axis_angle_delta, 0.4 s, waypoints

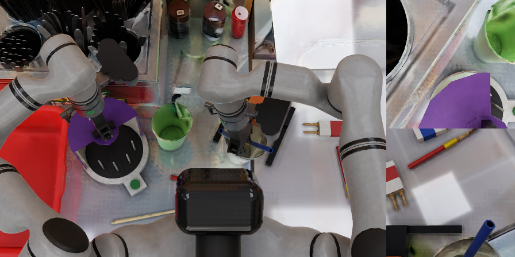R 270 -76 146, -9 -22 -97, -90 43 -1, 21. L 299 231 177, 0 0 -100, -84 -54 0, 26. Camera -62 38 1220, 33 0 -95, -1 -100 0

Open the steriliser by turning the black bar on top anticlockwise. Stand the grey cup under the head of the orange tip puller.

right position: -0.6 -2.3 5.5; rotation: 0.84 -0.54 0.05 12.9; gripper: 2.2
left position: -0.6 -1.5 4.4; rotation: -0.91 -0.40 -0.14 6.4; gripper: 3.0
